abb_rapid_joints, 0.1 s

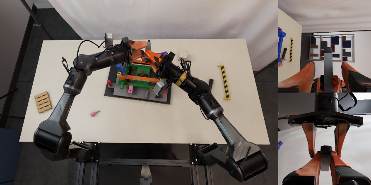R joints 26 78 -61 -54 -36 -28, 332 -18 438, 58 81 11, 2 -16 99, 16. L joints -10 93 -88 -77 49 -8, 365 9 441, 41 -90 -15, 2 -16 99, 43. Camera 2 -3 980, 33 3 -94, 2 -100 -3
T_ROB_R: MoveAbsJ [26.0,78.0,-60.8,-54.4,-36.0,-28.0], vmax, fine, tool0;
T_ROB_R: g_MoveTo 15.7;
T_ROB_L: MoveAbsJ [-10.1,92.8,-88.2,-77.2,48.7,-8.0], vmax, fine, tool0;
T_ROB_L: g_MoveTo 42.8;

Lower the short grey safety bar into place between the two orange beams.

T_ROB_R: g_MoveTo 0.0;
T_ROB_L: MoveAbsJ [-12.6,95.1,-90.4,-76.8,46.0,-8.3], vmax, fine, tool0;
T_ROB_L: g_MoveTo 43.6;
